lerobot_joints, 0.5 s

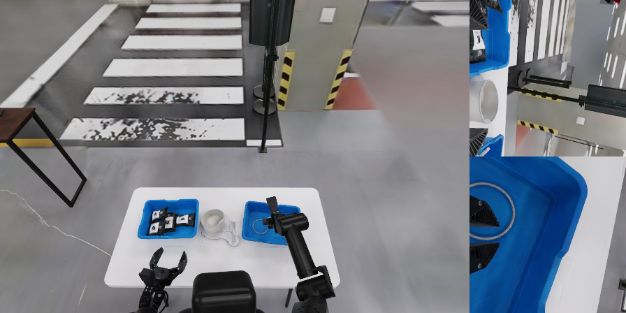R joints -35 -20 21 -81 -33 73 -5, 589 -203 64, 48 14 -86, 27 -96 0, 22. L joints 46 2 14 -139 18 10 -19, 365 244 241, 97 -21 -14, -19 -97 16, 108. Camera -65 -43 1342, 66 2 -75, 2 -100 -1
{"right_j1.pos": -35.0, "right_j2.pos": -20.2, "right_j3.pos": 21.4, "right_j4.pos": -80.8, "right_j5.pos": -32.9, "right_j6.pos": 72.6, "right_j7.pos": -4.8, "right_grip.pos": 21, "left_j1.pos": 46.0, "left_j2.pos": 1.7, "left_j3.pos": 13.9, "left_j4.pos": -139.2, "left_j5.pos": 17.5, "left_j6.pos": 10.1, "left_j7.pos": -18.7, "left_grip.pos": 100}

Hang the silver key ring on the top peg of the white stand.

{"right_j1.pos": -37.2, "right_j2.pos": -20.8, "right_j3.pos": 25.5, "right_j4.pos": -74.7, "right_j5.pos": -34.9, "right_j6.pos": 67.5, "right_j7.pos": -4.8, "right_grip.pos": 20, "left_j1.pos": 46.0, "left_j2.pos": 1.7, "left_j3.pos": 13.9, "left_j4.pos": -139.2, "left_j5.pos": 17.5, "left_j6.pos": 10.1, "left_j7.pos": -18.7, "left_grip.pos": 100}
